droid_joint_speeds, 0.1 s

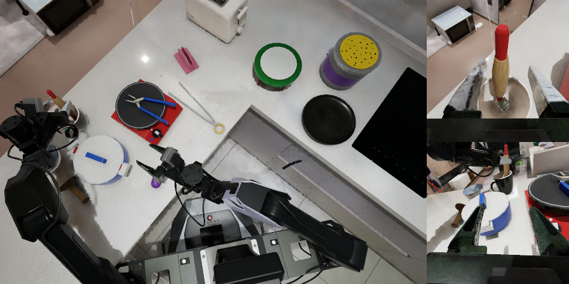R joints 56 149 -87 -66 -4 10, 380 203 160, 62 78 -3, 74 -60 -29, 61. L joints 21 137 -94 -25 -29 10, 608 475 146, 90 -16 -41, -18 -98 0, 62. Camera 206 25 933, 23 -4 -97, -17 -98 0

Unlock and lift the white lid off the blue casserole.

[-0.43, -0.34, 0.13, 0.62, 0.66, -0.36, 0.22, 0.13, -0.43, 0.82, -0.38, -0.13, 0.04, 0.37]
